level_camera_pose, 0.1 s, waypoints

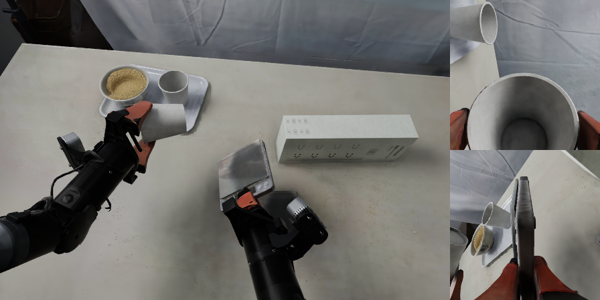R 41 488 187, -17 38 91, 57 79 -23, 11. L -145 453 315, 39 20 90, 10 -98 17, 77. Camera 642, 0 86 50, 100 0 0
R510622297483538591557579477011 L464613329539520590510402517077

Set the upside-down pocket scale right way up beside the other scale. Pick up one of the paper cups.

R505626295482543589541585467000 L463611331538515591496402518076
